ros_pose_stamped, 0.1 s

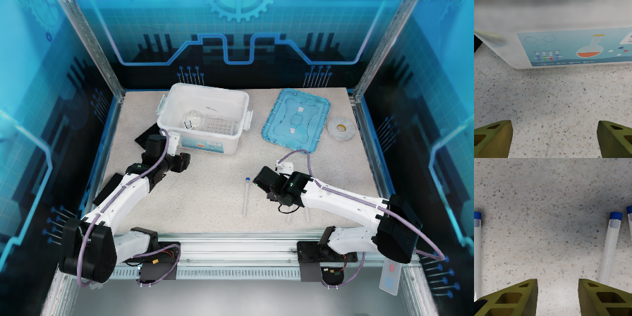R 193 -143 104, 46 -5 -89, -11 -99 0, 26. L 320 227 132, 68 -16 -71, -23 -97 0, 58. Camera -165 2 959, 50 0 -87, 0 -100 0
right_pose: {position: {x: 0.1935, y: -0.1433, z: 0.1038}, orientation: {x: 0.970, y: -0.054, z: 0.237, w: 0.012}}
right_gripper: {position: 0.0260}
left_pose: {position: {x: 0.3200, y: 0.2266, z: 0.1318}, orientation: {x: 0.919, y: -0.110, z: 0.377, w: 0.044}}
left_gripper: {position: 0.0580}

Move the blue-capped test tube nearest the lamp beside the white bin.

right_pose: {position: {x: 0.2111, y: -0.1059, z: 0.1224}, orientation: {x: 0.947, y: -0.090, z: 0.309, w: 0.004}}
right_gripper: {position: 0.0261}
left_pose: {position: {x: 0.3200, y: 0.2266, z: 0.1317}, orientation: {x: 0.919, y: -0.110, z: 0.377, w: 0.044}}
left_gripper: {position: 0.0578}
